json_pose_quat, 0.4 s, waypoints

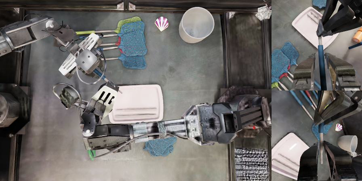R 81 51 179, 68 -14 -72, 59 -48 65, 7. L 124 86 172, -44 -48 -76, -75 66 2, 20. Camera 0 -9 854, 10 -4 -99, 1 -100 4
{"right": {"position": [0.081, 0.051, 0.179], "rotation": [0.244, 0.812, 0.449, 0.281], "gripper": 0.007}, "left": {"position": [0.124, 0.086, 0.172], "rotation": [0.317, 0.390, -0.854, 0.134], "gripper": 0.020}}

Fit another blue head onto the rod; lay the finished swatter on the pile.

{"right": {"gripper": 0.000}, "left": {"position": [0.118, 0.076, 0.175], "rotation": [0.301, 0.391, -0.860, 0.131]}}
